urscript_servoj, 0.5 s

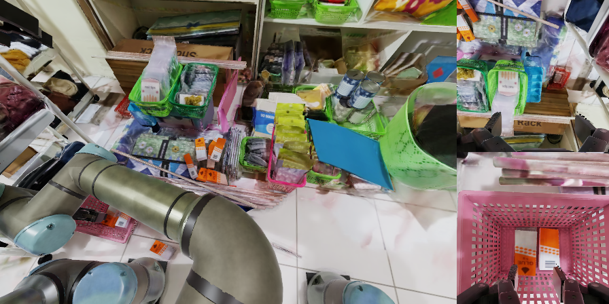R joints 160 -44 56 -103 -98 -102, 185 469 117, 14 -4 -99, -14 -99 2, 45. L joints 91 -110 87 -101 -91 1, 440 441 551, 55 0 -84, -1 100 0, 87. Camera 77 0 750, 51 6 -86, 7 -100 -3
servoj([2.7844, -0.7724, 0.9845, -1.8045, -1.7137, -1.7809]) # right
rq_move(125) # right
servoj([1.5879, -1.9280, 1.5228, -1.7541, -1.5899, 0.0217]) # left
rq_move(1) # left

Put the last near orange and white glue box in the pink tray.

servoj([2.7804, -0.8264, 0.9912, -1.7621, -1.7132, -1.7847]) # right
